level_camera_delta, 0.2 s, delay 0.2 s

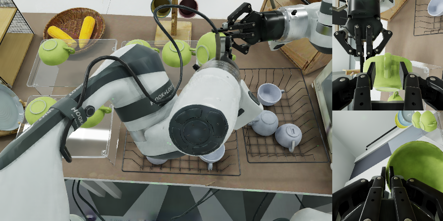R 116 477 484, -99 -1 -15, 7 84 -53, 8. L 129 471 390, 29 55 78, 5 81 -58, 39. Camera 855, -3 88 48, 100 3 0

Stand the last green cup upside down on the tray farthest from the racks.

R500500500500500500492 L511505509499502500499
